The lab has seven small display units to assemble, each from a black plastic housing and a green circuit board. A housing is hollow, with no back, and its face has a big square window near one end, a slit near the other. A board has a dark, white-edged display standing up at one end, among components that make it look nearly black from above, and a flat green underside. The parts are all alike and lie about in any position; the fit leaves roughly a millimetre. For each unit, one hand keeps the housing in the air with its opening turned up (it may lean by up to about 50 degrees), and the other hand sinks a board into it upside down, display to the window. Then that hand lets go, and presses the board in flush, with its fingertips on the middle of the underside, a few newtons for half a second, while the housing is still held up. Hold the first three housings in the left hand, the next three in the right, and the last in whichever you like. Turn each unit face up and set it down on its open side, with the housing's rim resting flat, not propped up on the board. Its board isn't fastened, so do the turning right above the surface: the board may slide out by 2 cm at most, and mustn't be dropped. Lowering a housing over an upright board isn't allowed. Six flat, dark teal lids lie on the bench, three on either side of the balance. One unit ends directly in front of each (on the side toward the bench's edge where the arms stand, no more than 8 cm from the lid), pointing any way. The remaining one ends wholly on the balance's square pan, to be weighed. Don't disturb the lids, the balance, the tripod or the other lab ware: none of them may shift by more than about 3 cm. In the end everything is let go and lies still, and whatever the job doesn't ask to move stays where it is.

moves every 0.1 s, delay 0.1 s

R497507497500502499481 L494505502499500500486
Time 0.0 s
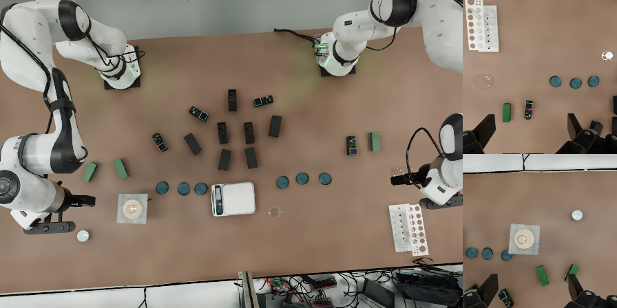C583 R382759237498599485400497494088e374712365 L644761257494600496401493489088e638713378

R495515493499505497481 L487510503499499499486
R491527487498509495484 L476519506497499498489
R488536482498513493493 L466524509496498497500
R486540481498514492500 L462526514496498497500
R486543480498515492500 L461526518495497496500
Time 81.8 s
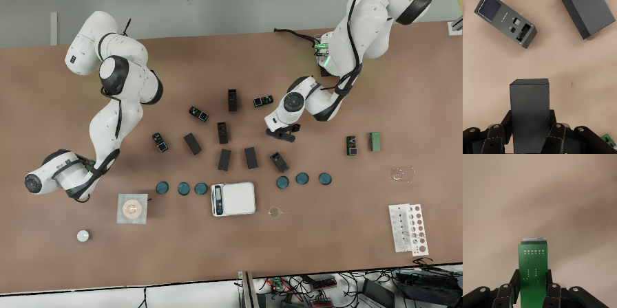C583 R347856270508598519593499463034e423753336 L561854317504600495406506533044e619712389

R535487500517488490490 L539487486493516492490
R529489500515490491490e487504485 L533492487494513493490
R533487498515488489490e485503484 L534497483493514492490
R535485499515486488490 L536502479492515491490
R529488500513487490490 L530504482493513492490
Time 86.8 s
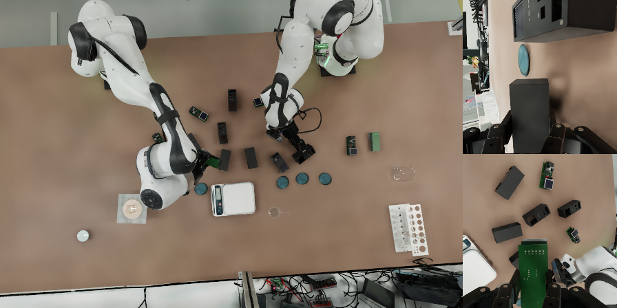C583 R484798277538585537526452584035e413725361 L588872290552550431471587541044e574736390

R529496525492494492490 L499499494497501497490
R529496526490494493490 L499499496497501498490
R534496528488493492490 L499500498
R526498526491494494490
R527498528491494494490
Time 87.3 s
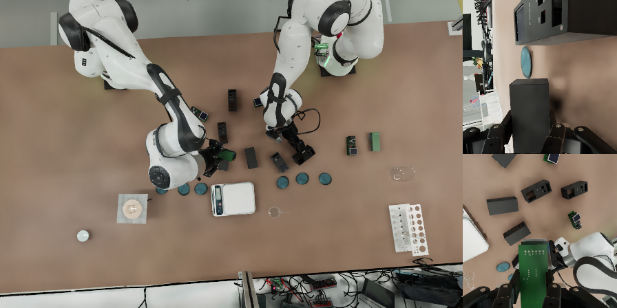C583 R498793283546585527517462591035e408720369 L588872289553547429473588538044e573738391

R527499528489494494490
R532497530487493494490
R524499527490494496490 L501498499
R526499529489494495490
R527499528488495495490
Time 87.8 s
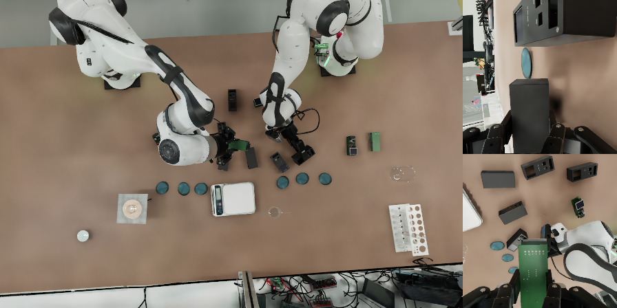C583 R510790291553584516511474596035e402716374 L588873289553546429473589538044e572739391

R529498529487495495490
R523499527490495496490
R520500525491495497490
R516501521492496498490
R515501519492497498490
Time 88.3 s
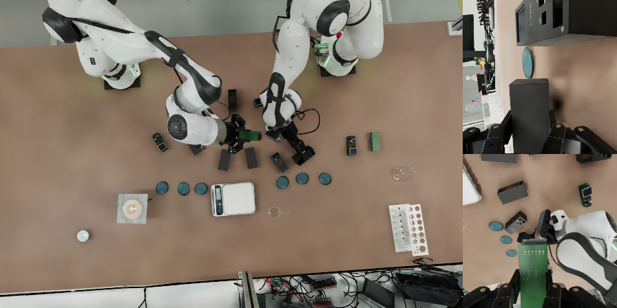C583 R520787298558581506506488599035e397714377 L588872289553546429473589538044e572739391

R514502518493497499490
R512502516494497499490
R509503514496498500490
R507504511496498501490
R506504511497498501490
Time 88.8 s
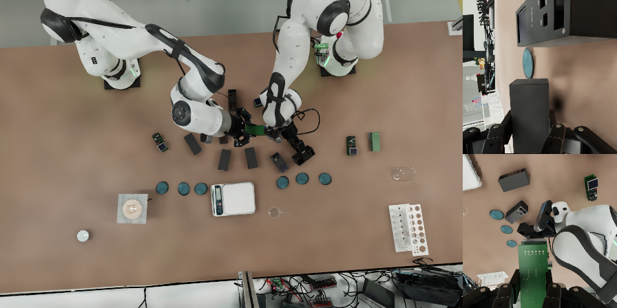C583 R525786302561579501504496600035e395713377 L588872289553546429473589538044e572738391

R507504511497498501490 L501501501
R507504511497499501490 L502501501
R506505510497499501490 L502501501
R504505509 L502501501
R502506507 L501502502
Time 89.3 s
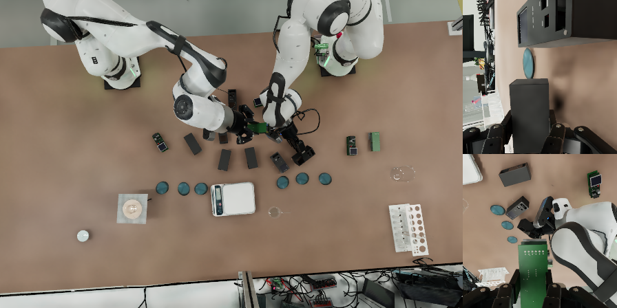C583 R527785304562578498504499600035e395713378 L588872288553546429473589538044e572738391

R500506506 L500501502
R500506506 L500501502
R500506506 L499501502
R500505505
R501504503
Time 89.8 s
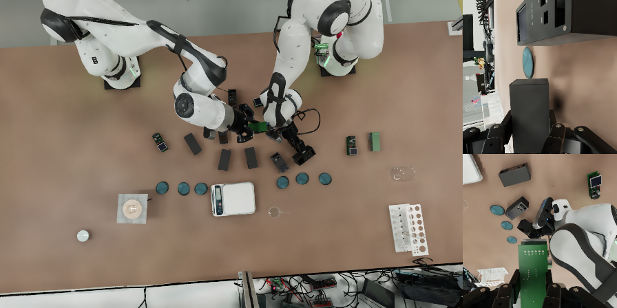C583 R528786305562579498503500600035e395713378 L588872289553547429473588538044e572738391

R500502501
hold
hold
hold
L500501500500500500514
hold
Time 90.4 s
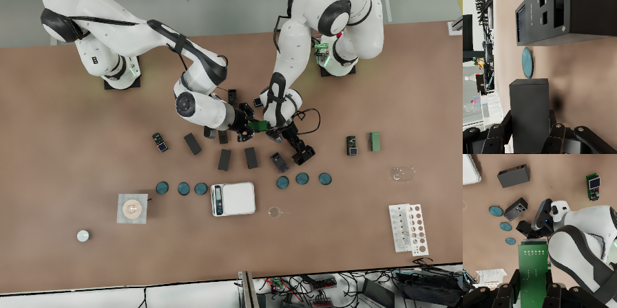C583 R528786305561579498503500600035e395713378 L588872289553547429473588538044e573738391

hold
hold
L500501500500500500491
L500500500500500500490
L500500500500500500492
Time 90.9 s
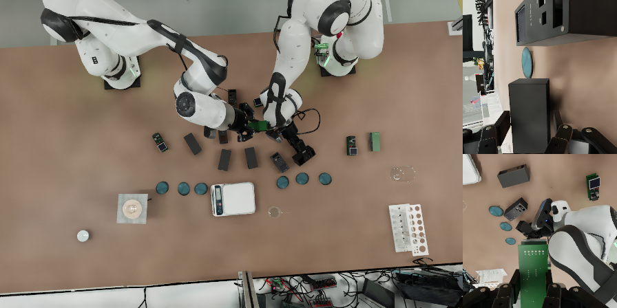C583 R528786305561579498503500600035e395713378 L588872289553547429473588538053e573738391

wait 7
L500501501
L499501502
L497501505
L495501507
L493501510
L492501513
L492499513
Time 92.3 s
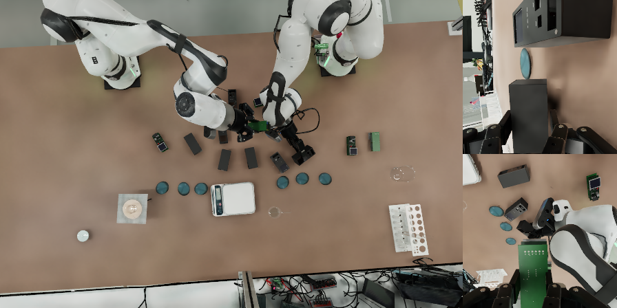C583 R528786305561579498503500600035e395713378 L587873290552548429473588539049e573737391

L493496513
L493495514
L493494516498498499500
L492491518498498499500
L492488520498498498500
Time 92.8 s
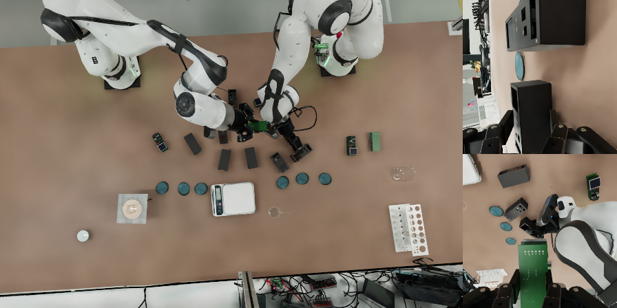C583 R528786305561579498503500600035e395713378 L583873293551549429473587540048e573737392

L491485521498497498500
L491483521498497498500
L492480520498497498500
L493478520498498498500
L496471517499498498500
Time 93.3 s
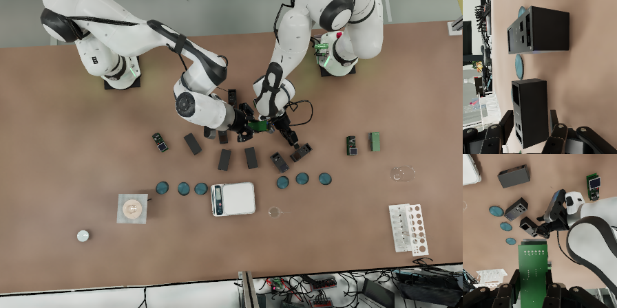C583 R528786305561579498503500600035e395713378 L579871299551548428473588540048e576734395

L498464515499497499500
L502456511500497499525
L504451509501497499525
L510457507507497500523
L514465506512497501514
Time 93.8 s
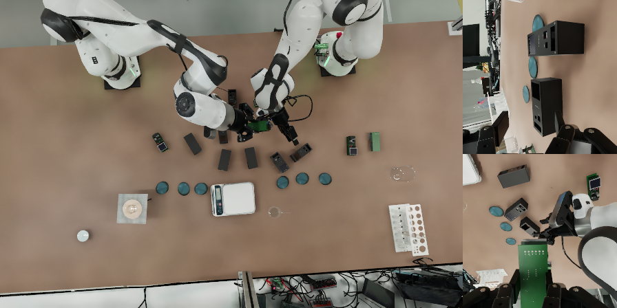C583 R528787305561579498503500600035e395713378 L576860301551548428474588540064e584726396

L519479504519497503505
L523489503523497504500
L523498502527498506500
L522503502528498508500
L520505502528499510500
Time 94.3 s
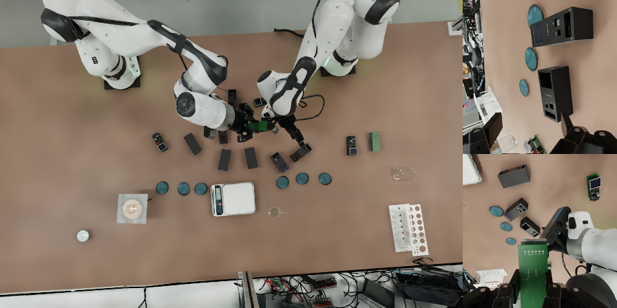C583 R528786305561579498503500600035e395713378 L581854301549564441471576558074e601717391

L518505502528499512500
L517506501526500514500
L516506500525500515500
L516507500523500517500
L515508500521499519500
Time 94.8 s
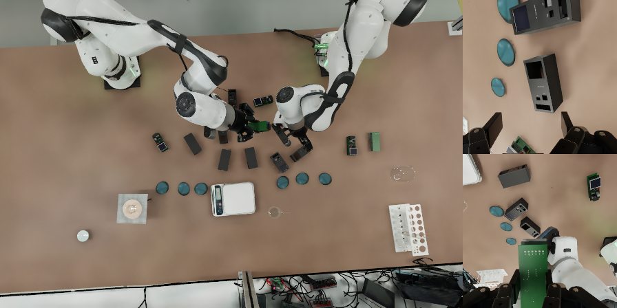C583 R528786305561579498503500600035e395713378 L587856299538586466462548579074e614713386

L514508499518499521500
L513508499516499523500
L512508499511499525500
L511507500508498526500
L509507502504498527500
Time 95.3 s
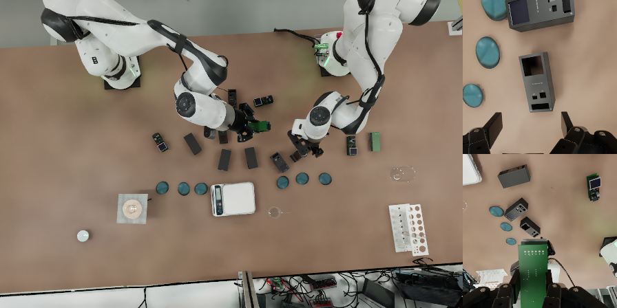C583 R528786305561579498503500600035e395713378 L593858297511598486453518586074e622712384

L507506504501497527500
L506505505497497526500
L506505506494497526500
L506504507490496526500
L506503507487495527500
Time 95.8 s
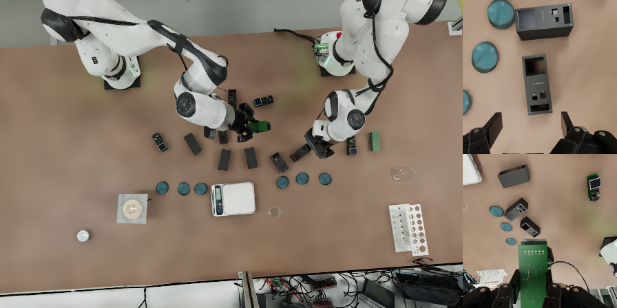C583 R528786305561579498503500600035e395713378 L596860297481597486448502585074e625712383

L506502507484495526500
L505501507482494526500
L502500506484495522500
L498498503486496519500
L496497500490497513500
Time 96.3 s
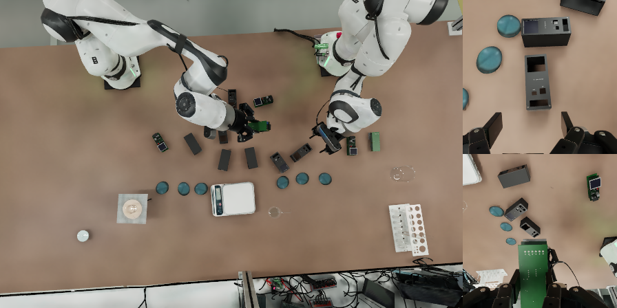C583 R528786305561579498503500600035e395713378 L599861300461588474444500583074e626712383

L495496498494498508500
L495496497497498505500
L494497498499498504500
L495498499499498503500
L496499499500498503500
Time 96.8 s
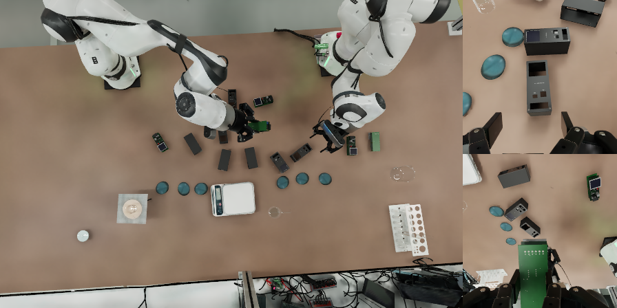C583 R528786305561579498503500600035e395713378 L599860299455583468443501582074e628712383

L497500499500498502500
L498500500
hold
hold
hold
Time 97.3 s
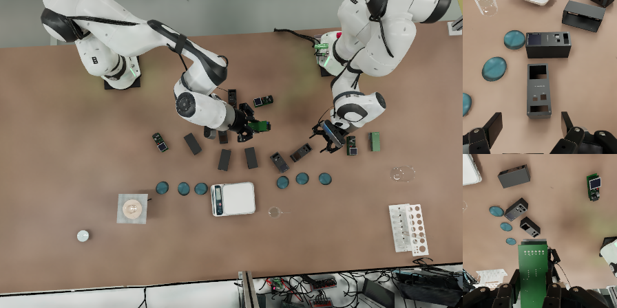C583 R528786305561579498503500600035e395713378 L598860299454582466442500581074e628712383

hold
hold
hold
hold
hold
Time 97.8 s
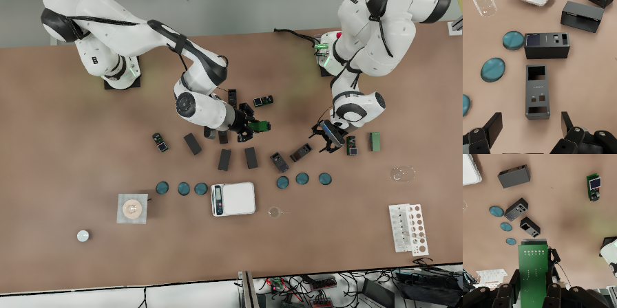C583 R528786305561579498503500600035e395713378 L598860299453582467442500581074e628712383

L498503498
L495506497
L488512493500499500500
L482518490
L479524486500499499500
L478528483
L480531482501499497500
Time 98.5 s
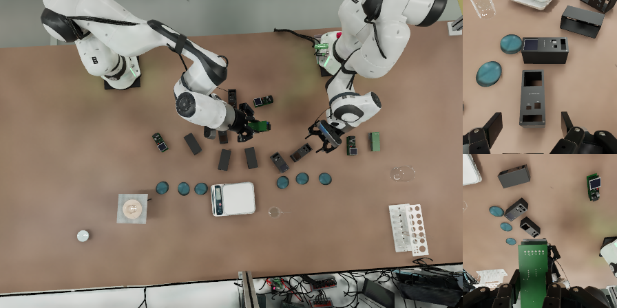C583 R528786305561579498503500600035e395713378 L593862299452581465440499580074e624713381

L482531482501500497500
L488526485
L490524486
L491521488
L491519489
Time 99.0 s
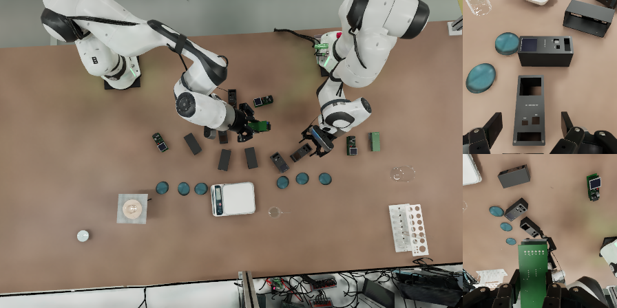C583 R528786305561579498503500600035e395713378 L588868295454581465439500580074e615717374

L491518490
L491517491
L492517491
L491517492
L493515493
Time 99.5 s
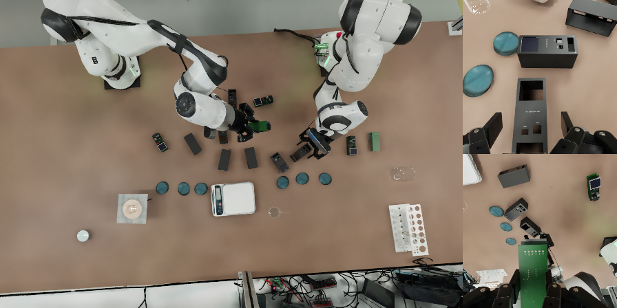C583 R528786305561579498503500600035e395713378 L586871293454581465439500579074e611719371

L493514494
L494513495
L495511496
L495510496
L496509497
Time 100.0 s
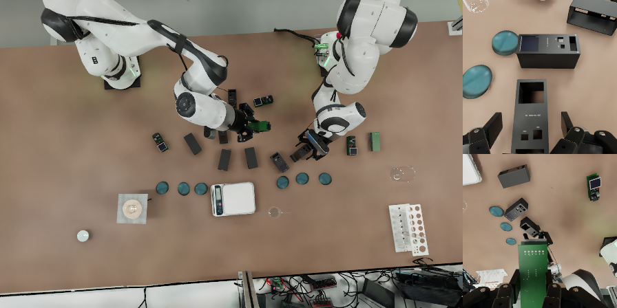C583 R528786305561579498503500600035e395713378 L586873292454582465439500579074e609721370

L496508497
L496508497
L496508497
L498507497
L500504498
L502501498
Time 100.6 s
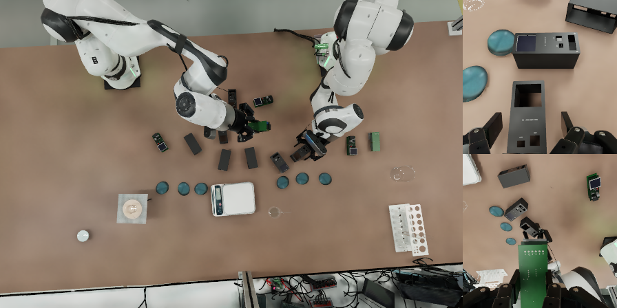C583 R528786305561579498503500600035e395713378 L584875292455582466440500580074e607722369

L502499498
L502497499
L500497500
L499497501
L499497502
